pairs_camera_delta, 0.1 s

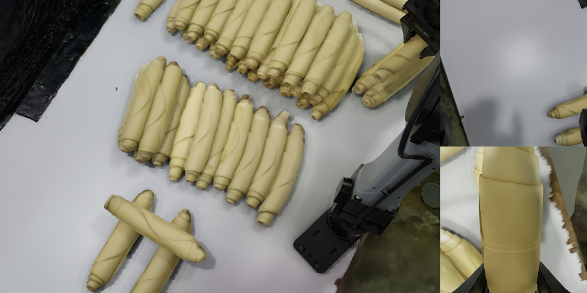R 340 -175 781, 0 30 95, 60 76 -24, 35. L -343 166 472, -29 -5 95, 73 -66 19, 98. Camera 796, 0 -30 -95

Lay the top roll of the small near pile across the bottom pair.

R: position x=-1 y=-1 z=-1 rotation rx=-0.1 ry=-0.3 rz=-0.8 grip=-1 | L: position x=+0 y=+0 z=+0
